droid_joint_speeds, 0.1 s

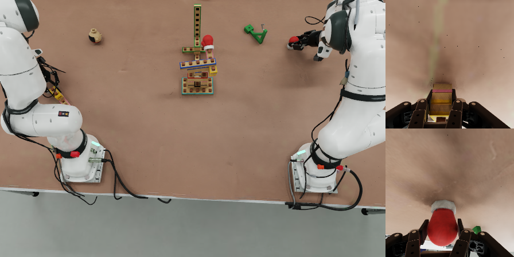R joints 21 35 -27 -121 103 132 43, 633 -492 39, 46 53 -71, -76 65 -1, 53. L joints 3 31 33 -127 -21 111 9, 282 720 19, -47 -45 -76, 70 -71 0, 33. Camera -307 -3 1138, 36 2 -93, 5 -100 -1

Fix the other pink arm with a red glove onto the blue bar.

[-0.01, 0.01, 0.01, 0.00, -0.01, -0.01, 0.00, 0.85, -0.01, -0.02, 0.00, -0.06, -0.01, 0.04, 0.00, 1.00]
